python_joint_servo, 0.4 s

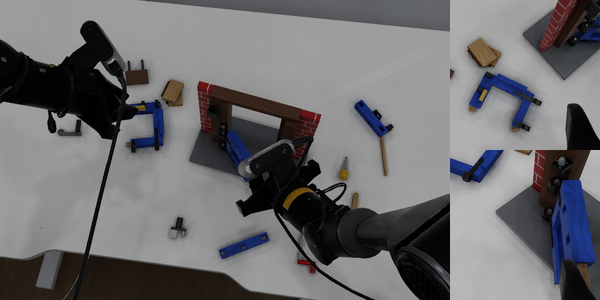R joints 43 113 -35 7 -35 -3, 307 -35 109, 60 48 -64, 62 -79 -1, 27. L joints -4 89 -54 -41 43 72, 338 182 230, 32 -49 -81, -76 -64 8, 24. Camera 5 -17 886, 39 5 -92, 13 -99 0
right.servo_j([0.757, 1.965, -0.613, 0.129, -0.608, -0.049])
right.gripper.move(0.027)
left.servo_j([-0.069, 1.556, -0.942, -0.715, 0.744, 1.254])
left.gripper.move(0.024)

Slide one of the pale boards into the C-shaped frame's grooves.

right.servo_j([0.602, 1.814, -0.464, 0.033, -0.467, 0.095])
left.servo_j([-0.129, 1.835, -1.280, -0.514, 0.870, 0.496])
left.gripper.move(0.064)
